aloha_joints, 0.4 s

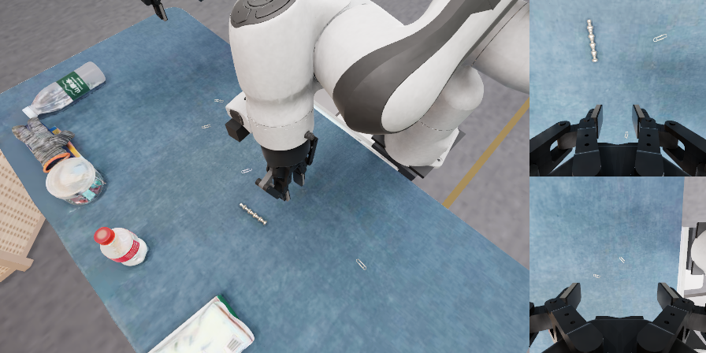R joints 0 -40 -1 -155 0 112 46, 321 -253 285, -5 1 -100, -100 2 5, 85. L joints 0 -12 -16 -149 10 132 17, 398 171 175, -3 20 -98, -99 -10 1, 34. Camera 590 308 661, -31 -34 -89, -74 67 0
[0.002, -0.202, -0.285, -2.596, 0.171, 2.305, 0.291, 0.40, 0.003, -0.691, -0.018, -2.697, -0.002, 1.956, 0.797, 1.00]

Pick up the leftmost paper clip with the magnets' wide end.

[-0.002, 0.078, -0.337, -2.450, 0.385, 2.335, 0.017, 0.41, 0.003, -0.691, -0.018, -2.697, -0.002, 1.956, 0.797, 1.00]
